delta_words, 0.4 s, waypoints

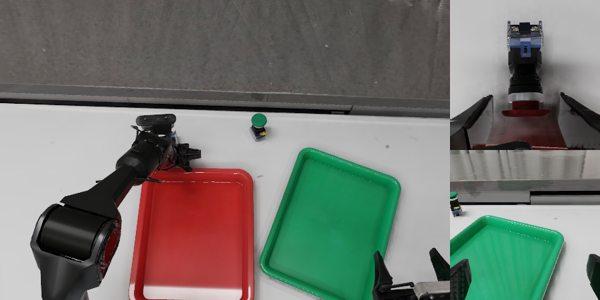R 315 753 164, -6 25 97, 100 2 6, 97. L -154 867 431, -3 92 39, 100 1 5, 57. Camera 898, -2 89 46, 100 2 0

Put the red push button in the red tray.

L up 2 away 3 tipaway 1 close 1
